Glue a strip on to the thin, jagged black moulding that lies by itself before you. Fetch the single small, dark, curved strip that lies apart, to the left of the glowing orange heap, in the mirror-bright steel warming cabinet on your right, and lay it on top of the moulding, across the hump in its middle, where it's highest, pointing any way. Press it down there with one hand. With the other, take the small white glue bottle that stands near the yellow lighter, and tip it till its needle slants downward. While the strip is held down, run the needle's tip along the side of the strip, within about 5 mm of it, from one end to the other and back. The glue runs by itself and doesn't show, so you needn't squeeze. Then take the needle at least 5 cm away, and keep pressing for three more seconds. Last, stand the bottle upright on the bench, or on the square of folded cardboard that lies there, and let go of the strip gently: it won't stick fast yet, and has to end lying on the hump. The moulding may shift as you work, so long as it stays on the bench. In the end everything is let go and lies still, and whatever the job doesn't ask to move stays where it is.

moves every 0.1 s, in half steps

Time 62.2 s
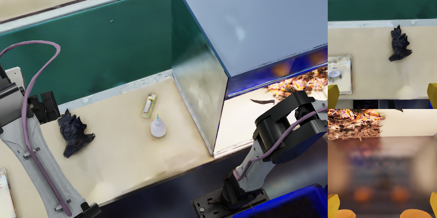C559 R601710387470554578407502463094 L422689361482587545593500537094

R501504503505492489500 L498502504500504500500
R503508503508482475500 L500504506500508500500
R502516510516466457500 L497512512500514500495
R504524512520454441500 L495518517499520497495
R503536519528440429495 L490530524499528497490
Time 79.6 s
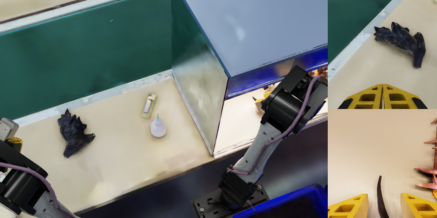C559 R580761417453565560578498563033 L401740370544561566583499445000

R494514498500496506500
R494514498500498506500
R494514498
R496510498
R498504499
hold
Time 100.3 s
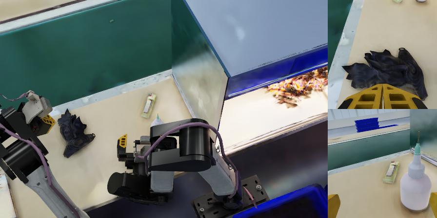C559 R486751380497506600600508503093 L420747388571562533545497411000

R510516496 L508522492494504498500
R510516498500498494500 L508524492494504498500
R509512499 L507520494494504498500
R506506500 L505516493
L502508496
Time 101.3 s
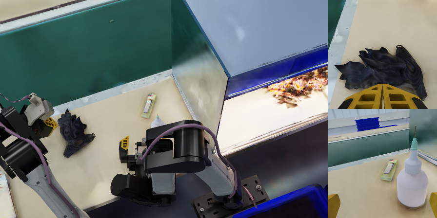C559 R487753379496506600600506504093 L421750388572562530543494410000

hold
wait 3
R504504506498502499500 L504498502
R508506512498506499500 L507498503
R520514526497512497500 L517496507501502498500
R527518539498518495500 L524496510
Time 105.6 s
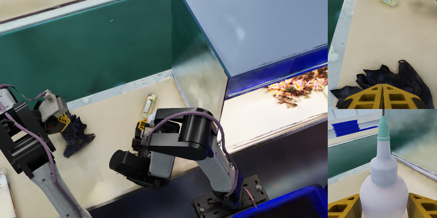C559 R494751392516507598598511483044 L430752392574561529538498408000

L506528492493500495500
R497496501 L506528492493500495500
R497496501 L506524492493500495500
R497496501 L502516494
R498496499 L501504498
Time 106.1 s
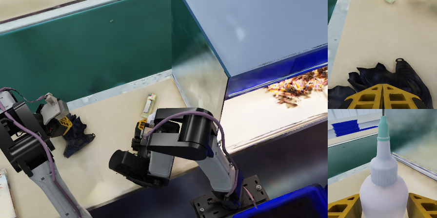C559 R494751392516507598598511483044 L430755391575560527538494408000

hold
hold
hold
R503498499
hold
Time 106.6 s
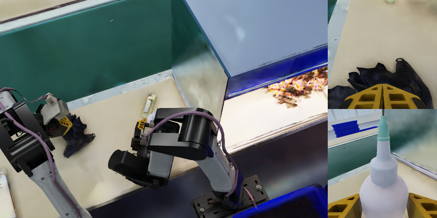C559 R494751392516507598598512483044 L430755391575560527538494408000

hold
hold
hold
hold
L498504499
L496510498502500501500
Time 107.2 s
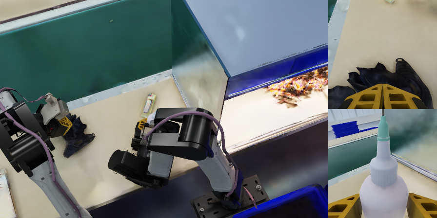C559 R494751392517507598598512482044 L431755391575560527538494408000

L496514498
L497520497
L496520498
L496520498
L496516498
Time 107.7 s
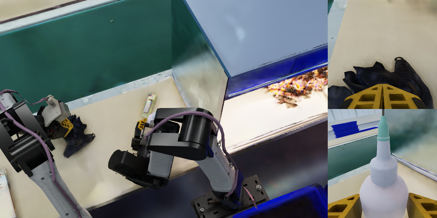C559 R494751392517507598598512482044 L431757390575560527538494408000

L494516498
L494516498
L494518498
L494520498
L494520498
L493522497
L493522497
L493524497
L493524495
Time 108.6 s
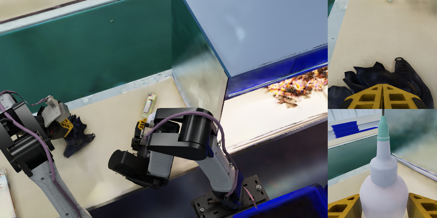C559 R494751392517507598598512482044 L431757390576559528538495408000

L493524495
L493526495
L493526495
L493526495
L493526495496502505500
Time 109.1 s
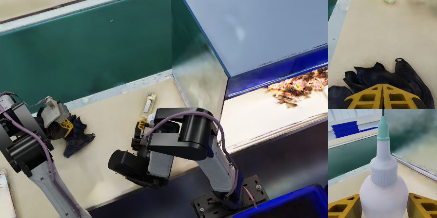C559 R494751392517507598598512482044 L431757390576557529539495408000

L493524495495502507500
L493524495495504507500
L493524495495504507500
R490504502492492484490 L493524495495504507500
R482510506483484467490 L493524495497504507500
R466518509473470441490 L493524495497504507500
R455526514464458420490 L493524495497504507500
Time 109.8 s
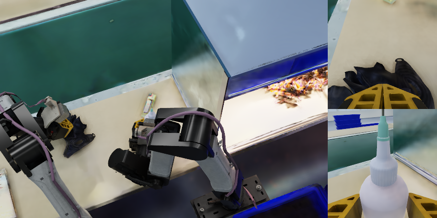C559 R492751392512511599599495488044 L431757390577557529539495408000

R446526516461448406490 L493524495497504507500
R439524516463438398490 L493522495497504507500
R432518513471430394490 L493522495497504507500
R429516509476424392490 L493522495497504507500
R424510505486418394490 L493522495497504507500
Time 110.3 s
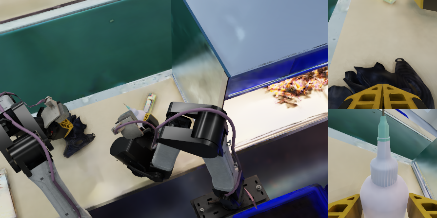C559 R483753396492529596577441524044 L431757390577557529539495408000

R421502502492414399490 L493522495497504507500
R419492496503410404490 L493522495497504507500
R420488495511406407490 L493522495495504507500
R420480490520404411490 L493522495497504507500
R420474488527402416490 L493522495497504507500
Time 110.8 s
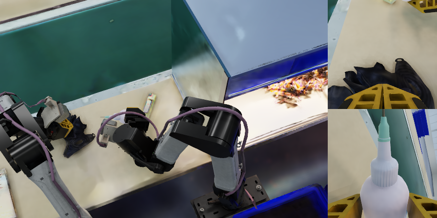C559 R473751397468539586514412545044 L431757390577557529539495408000

R420464484538402420490 L495522496497504507500
R422460480544400425490 L495522496495504507500
R427454478553402431490 L495520496495504507500
R430446475559404438490 L493520495495504507500
R429450479560416449490 L493520497497504507500
